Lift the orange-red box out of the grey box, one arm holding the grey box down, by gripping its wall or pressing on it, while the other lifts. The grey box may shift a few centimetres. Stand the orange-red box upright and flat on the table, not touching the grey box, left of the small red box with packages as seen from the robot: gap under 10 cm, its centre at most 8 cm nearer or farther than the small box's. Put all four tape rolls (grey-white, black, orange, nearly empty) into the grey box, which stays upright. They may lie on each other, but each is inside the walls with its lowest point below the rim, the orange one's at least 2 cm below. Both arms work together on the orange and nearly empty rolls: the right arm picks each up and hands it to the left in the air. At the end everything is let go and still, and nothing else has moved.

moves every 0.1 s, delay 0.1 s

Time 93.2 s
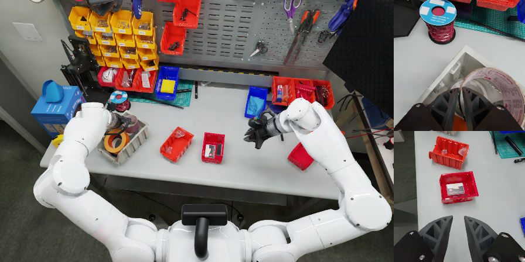C557 R552716383453585523532492594015e617667294 L408742420504585552600492506005e410653306

L499509499
L499509499
L499508498
L499505498
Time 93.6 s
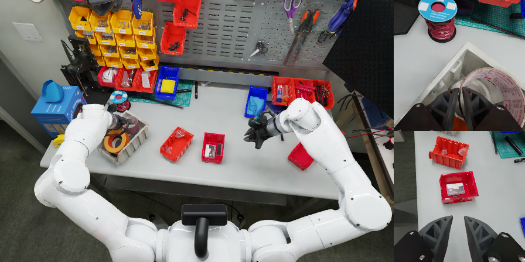C557 R552716383453585523532492594015e617667294 L408745420504585552600492506005e410654307

L499503499
L499502499
hold
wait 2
L499501500500500500514
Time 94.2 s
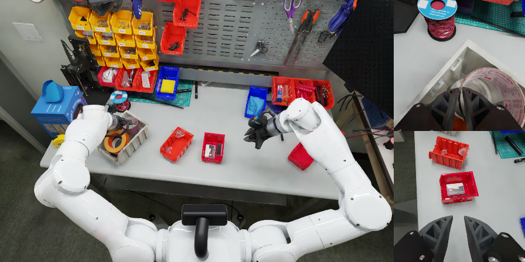C557 R552716383453585523532492594015e617667294 L408746420504585552600492506005e409654307

L499501500500500500511
L500500500500500500506
hold
hold
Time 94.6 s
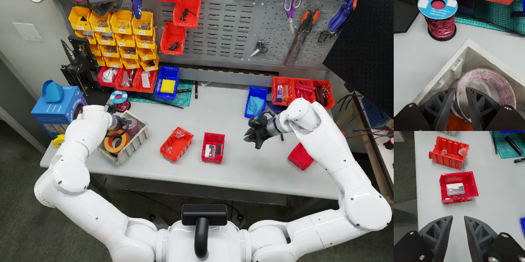C557 R552716383453585523532492594015e617667294 L408746420503585552600493506015e409654307

hold
L500491500
L500481500
L500465500
L501455500
